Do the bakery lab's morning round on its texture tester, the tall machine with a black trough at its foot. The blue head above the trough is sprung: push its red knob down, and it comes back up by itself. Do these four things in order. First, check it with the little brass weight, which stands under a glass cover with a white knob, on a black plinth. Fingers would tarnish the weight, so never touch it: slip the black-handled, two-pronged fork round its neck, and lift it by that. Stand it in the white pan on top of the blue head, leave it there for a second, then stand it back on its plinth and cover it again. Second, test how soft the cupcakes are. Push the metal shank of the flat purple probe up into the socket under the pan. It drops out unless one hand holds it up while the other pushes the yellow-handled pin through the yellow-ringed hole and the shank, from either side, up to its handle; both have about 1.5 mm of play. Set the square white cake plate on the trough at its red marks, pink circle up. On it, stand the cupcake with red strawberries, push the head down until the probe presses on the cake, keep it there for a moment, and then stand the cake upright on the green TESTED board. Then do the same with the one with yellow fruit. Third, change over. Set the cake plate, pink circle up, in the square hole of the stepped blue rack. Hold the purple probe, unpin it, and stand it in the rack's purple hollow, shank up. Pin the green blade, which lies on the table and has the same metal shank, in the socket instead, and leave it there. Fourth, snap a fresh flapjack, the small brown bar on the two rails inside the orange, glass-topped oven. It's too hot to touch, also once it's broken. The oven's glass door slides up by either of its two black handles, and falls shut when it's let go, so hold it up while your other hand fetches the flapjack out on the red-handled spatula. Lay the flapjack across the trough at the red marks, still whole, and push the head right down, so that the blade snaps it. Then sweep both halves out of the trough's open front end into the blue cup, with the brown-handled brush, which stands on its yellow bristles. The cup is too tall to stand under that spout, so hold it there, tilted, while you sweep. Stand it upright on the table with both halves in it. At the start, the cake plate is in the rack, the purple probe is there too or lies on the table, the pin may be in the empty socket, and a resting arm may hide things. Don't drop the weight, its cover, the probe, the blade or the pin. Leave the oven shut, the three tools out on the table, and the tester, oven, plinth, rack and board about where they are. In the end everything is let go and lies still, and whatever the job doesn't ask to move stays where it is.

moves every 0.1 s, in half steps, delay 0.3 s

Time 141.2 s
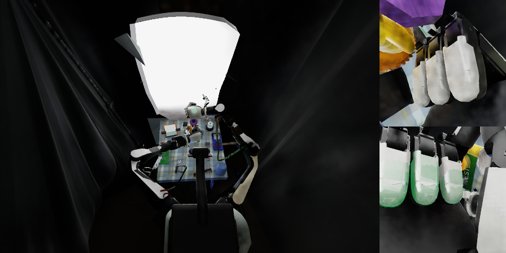C557 R506741441491587548598498522000 L506782428502565576600499498061

R493470501502498506500
R494472499502498506500
R493472501504498505500
R493472501504498505500
R493472501504498507500
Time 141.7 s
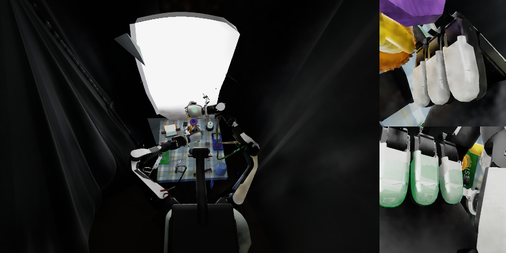C557 R506739441491587548598498522000 L506782428502566575600500497061

R494478499502500506500
R497490500
R500494500
hold
hold
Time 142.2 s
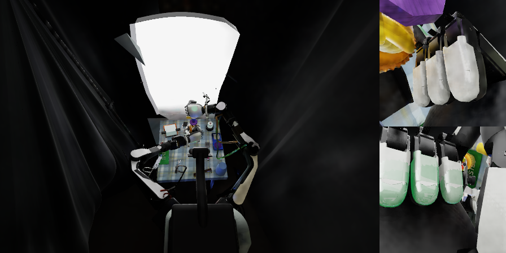C557 R505736441489587549597500523000 L506782428502566575600500497061

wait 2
L500496484
L500492472
L499496452
L498498442
L496504433
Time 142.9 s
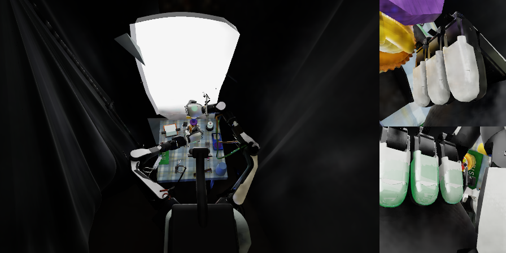C557 R505735441489586549597500523000 L506781428501565576600500498061

L496504433
L489500431
L481496430496502498490
L459494435496504498490
L443492444499506498490
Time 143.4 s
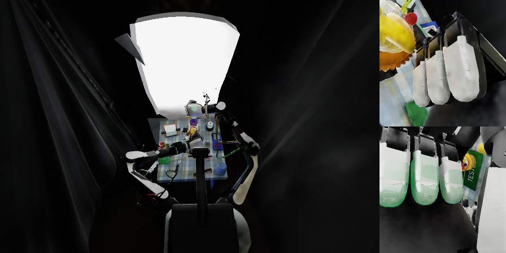C557 R505735441489586549597500523000 L506780414501565576600501498061

L432490453
L429492458503504503490
L427496459
L424498459501504502490
L448498475
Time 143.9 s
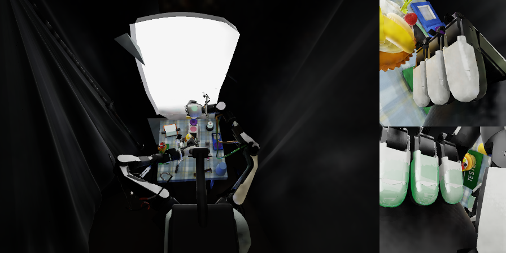C557 R505735441489586549597500523000 L496779400505566575600499494061

L448502478501504502490
L441506473503504500490
L426512468503506503490
L448508481
L447510484
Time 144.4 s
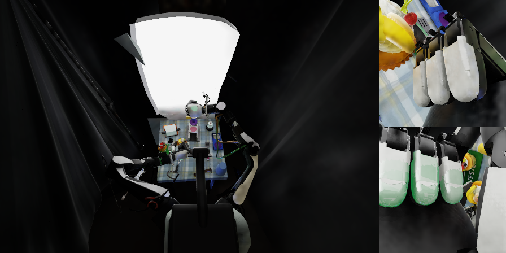C557 R505735441489586549597500523000 L482780391509566575599499488061

L441516476502502499490
L431528467498506501490
L452518483
L456520485
L448526478502504499490
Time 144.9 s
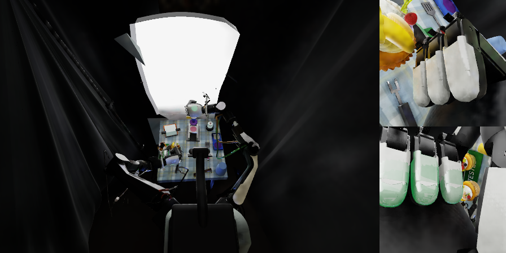C557 R505735441489586549597500523000 L469784385512566574599500485061

L436542470
L458530481
L465534483499504498490
L463538484
L456546482500504500490
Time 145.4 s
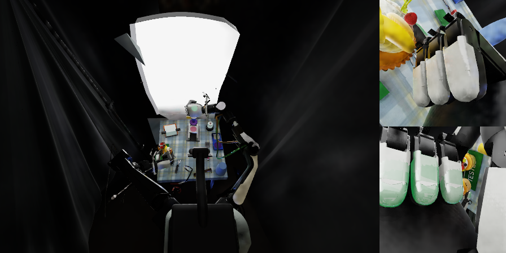C557 R505735441489586549597500523000 L458789380512566574599501483061

L469538484
L481532490
L491530495
L492530496
L495524497
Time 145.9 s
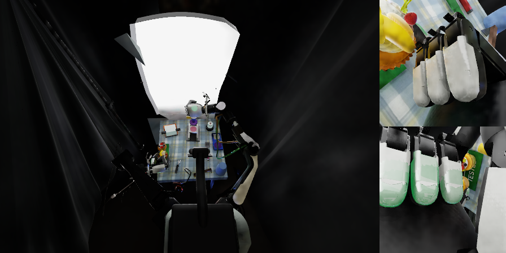C557 R505735441489586549597500523000 L451797377515565574598500480061

L495520497
L496514498
L497514500
L498516501
L500516500
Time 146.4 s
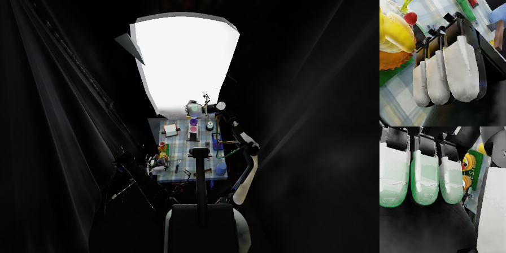C557 R505735441489586549597500523000 L449802376515566574598500480061

L500512500
L500506500501502502529
L498502501501502502529
L498500501500500500525
L498500501500500500514
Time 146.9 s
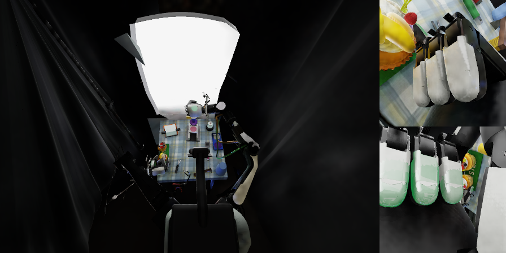C557 R505735441489586549597500523000 L449805376515566574598500480061

L500500500500500500509
L500500500500500500507
L499500498500500500505
L500500500500500500505
hold
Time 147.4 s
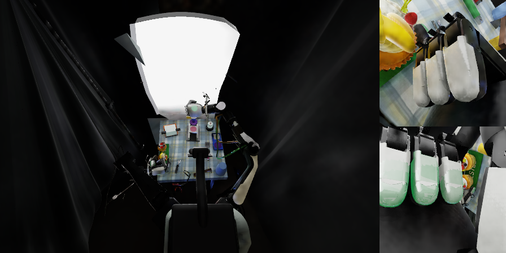C557 R505735441489586549597500523000 L449805376516565574598500479080

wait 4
R483494483507494505540 L498482491
R466488466512488511540 L494466484
R454486448514484517540 L493454480
R454490442513484518540 L493454480
R467494452510488515540 L496462485
R469496450510490518540 L496464485
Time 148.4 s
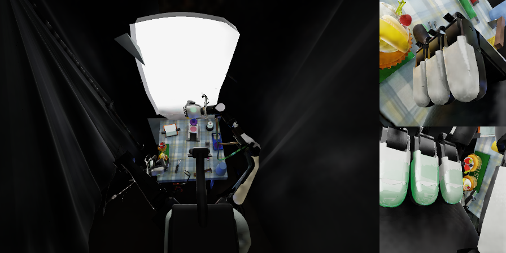C557 R500732437481582554596504528022 L449802375516565574598500479081

R467498444511492522532 L496464485
R469502445507492518523 L497468487
R475518442504498517514 L498480494
R478528440504504523509 L499492498
R486534449500504518507
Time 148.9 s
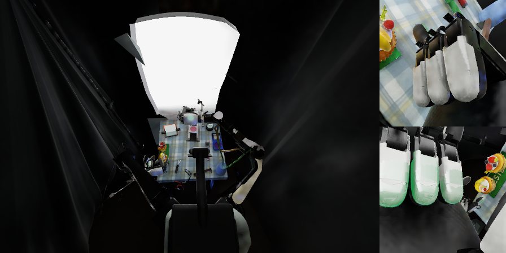C557 R489730423461570559590516540070 L448793371516565574598500479081

R499554462494510508506
R511568475493518504505
R515568480493520504505
R516578484489516496505
R521578491488516492500
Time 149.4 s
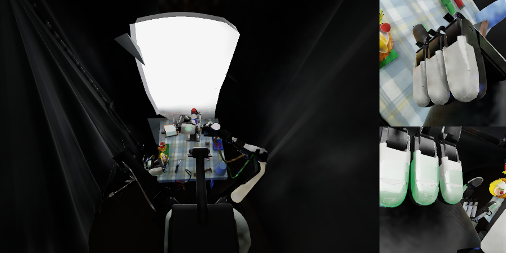C557 R485735413455563564589526536074 L448792370516565574598500479081

R523576496492518491500
R524578498491518489500
R524582498488516486500
R526576499491514486500
R527574501491514486500
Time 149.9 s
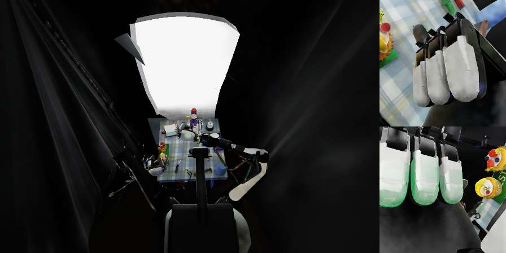C557 R489752411467567566594525521075 L448791370516565574598500479081

R531576503490514485500
R532574504490514482500
R529568507492512484500
R526556509494510487500
R522546510495508488500
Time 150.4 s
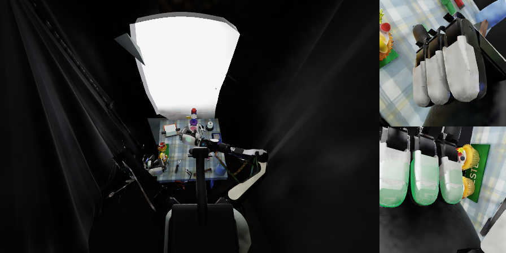C557 R497771412486575565599513506075 L448791370516565574598500479081

R519538510497508490500
R515528508499506493500
R512524508498506494500
R511520509497504497500
R510516512499504496500
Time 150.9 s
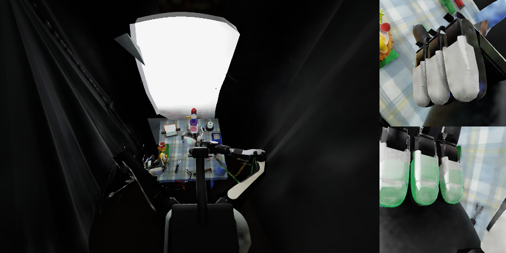C557 R501780414496577563600504500075 L448791370516565574598500479081

R510514512
R509512511500504497500
R509514511
R506514508497504497500
R505508506
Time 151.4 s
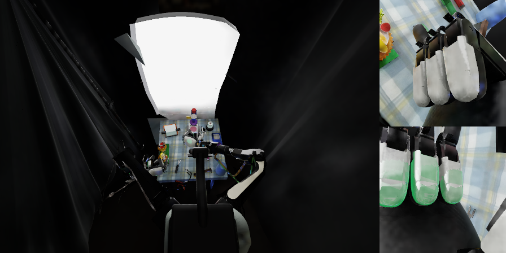C557 R504783416501577563600501497075 L448791370516565574598500479081

R503502503
hold
hold
hold
R500506516
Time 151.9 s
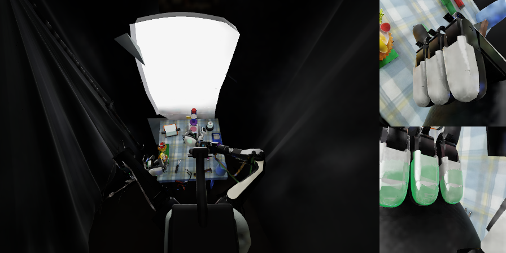C557 R505785417503578562600500496075 L448791370516565574598500479081

R499512527
R498514538501498502500
R498512538
R499508527
R500510521
R497510518
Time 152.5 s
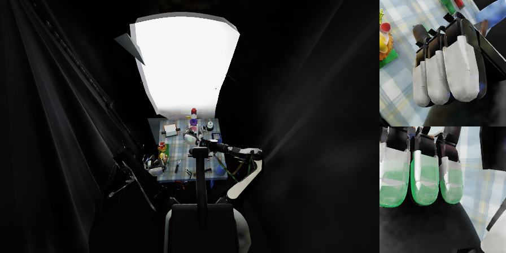C557 R505787422503579562600500495075 L448791370516565574598500479081

R498510517
R499506514
R497506513
R497506513
R499508514
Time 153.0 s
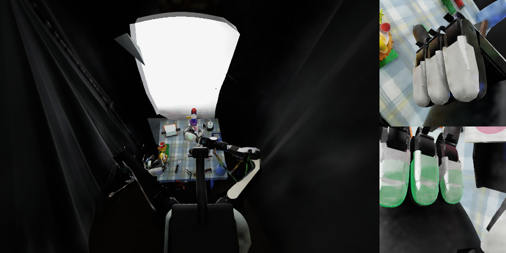C557 R505789427503578562600500496075 L448791370516565574598500479081

R498506510
R498504504500500500470
R497502500500500500470
R499502498500498500478
R499502498500498500490
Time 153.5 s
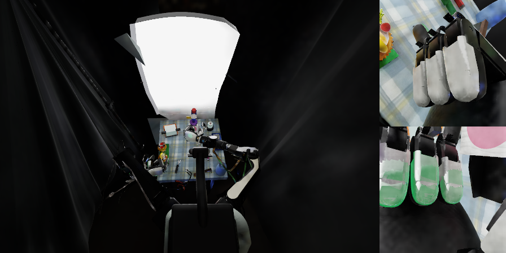C557 R505790430503578563600500495071 L448791370516565574598500479081

R499502498500500500491
R500502500500500500491
hold
hold
hold
